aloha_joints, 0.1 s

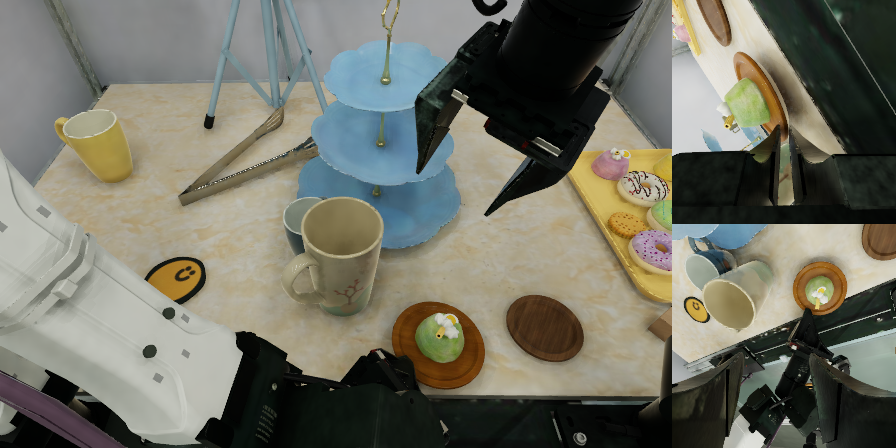R joints 59 78 91 -90 11 94, 140 -84 247, 25 10 -96, -57 -79 -23, 62. L joints -99 97 36 12 -33 61, 65 -49 33, 44 -64 -63, -33 54 -77, 8. Camera -126 15 477, 68 2 -74, 1 -100 -2
[-1.730, 1.692, 0.622, 0.210, -0.579, 1.063, 0.09, 1.024, 1.370, 1.585, -1.564, 0.191, 1.636, 0.69]

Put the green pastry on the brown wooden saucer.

[-1.710, 1.713, 0.610, 0.202, -0.548, 1.045, 0.00, 1.024, 1.370, 1.585, -1.564, 0.191, 1.637, 0.69]
